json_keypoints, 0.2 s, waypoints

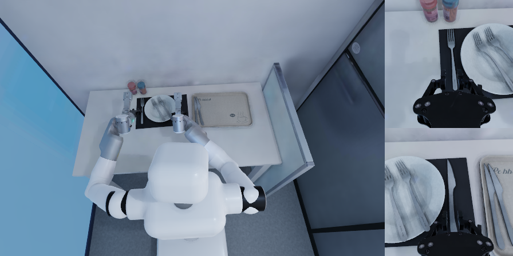R 577 40 66, 70 3 -71, 5 -100 0, 20. L 568 296 120, 74 0 -67, 0 -100 0, 21. Camera -121 -30 1165, 47 -1 -88, -3 -100 -1
{"right": {"points": [492.4, 36.1, 151.1, 575.9, 60.0, 65.8, 577.8, 19.6, 65.9]}, "left": {"points": [478.7, 296.0, 199.7, 568.0, 274.9, 119.6, 568.0, 316.2, 119.4]}}

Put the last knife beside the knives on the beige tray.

{"right": {"points": [494.1, 35.6, 135.0, 577.7, 58.4, 49.6, 579.4, 19.0, 49.9]}, "left": {"points": [478.5, 296.4, 199.8, 567.7, 275.5, 119.7, 567.7, 316.2, 119.5]}}
